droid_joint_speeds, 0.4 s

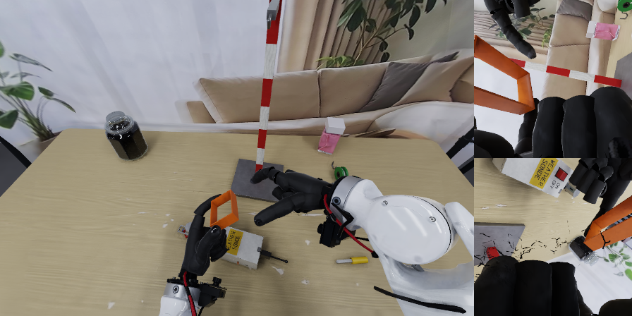R joints -93 -68 82 -122 -36 11 52, 387 -68 220, -16 88 -44, -94 0 34, 92, tips -33 -80 211, -17 -211 208, -4 -128 129, 4 -129 100, 23 -132 101. L joints 106 -78 -58 -91 -11 -30 19, 379 16 189, 32 -65 68, 93 6 -37, 78, tips -49 105 200, -31 209 197, -21 139 96, -6 135 87, 10 128 81. Camera 161 -12 621, 68 1 -74, 0 -100 -1

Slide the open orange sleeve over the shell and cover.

[0.02, -0.01, 0.04, 0.02, 0.08, -0.02, 0.02, 0.03, 0.000, 0.000, 0.000, 0.000, 0.000, 0.000, 0.000, 0.000, 0.000, 0.000, 0.000, 0.000, 0.000, 0.000, 0.000, -0.04, -0.14, 0.06, 0.14, -0.03, -0.16, -0.01, 0.63, 0.000, 0.000, 0.000, 0.000, 0.000, 0.000, 0.000, 0.000, 0.000, 0.000, 0.000, 0.000, 0.000, 0.000, 0.000]
